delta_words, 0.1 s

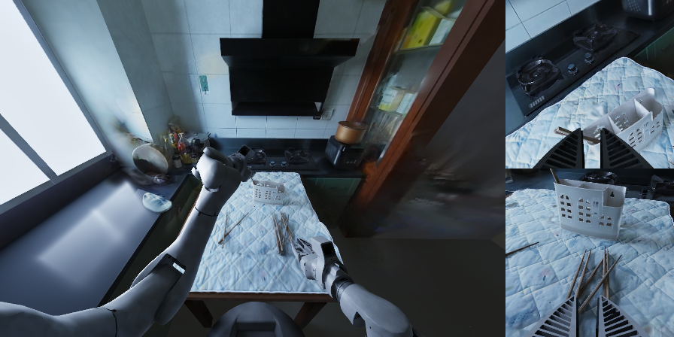R 183 575 325, -18 56 81, 97 0 22, 20. L -4 398 582, 33 58 74, 77 29 -57, 18. Base. Camera 699, 0 55 84, 100 0 0

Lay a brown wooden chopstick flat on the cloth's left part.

R right 0 tipaway 0 close 1 L down 8 near 1 ccw 1 tipright 1 open 2 B500500500
